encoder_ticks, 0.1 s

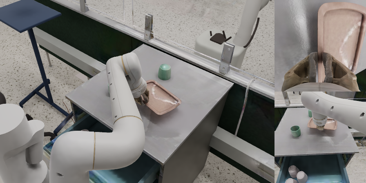R joints 1 12 47 77 -29 82 -33, 569 -25 65, 38 -6 -92, 91 -15 39, 10. Camera -105 -574 914, 56 49 -67, 66 -75 0
2059,2181,2585,2920,1721,2978,1674,10

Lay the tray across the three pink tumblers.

2047,2168,2591,2928,1742,2979,1640,0
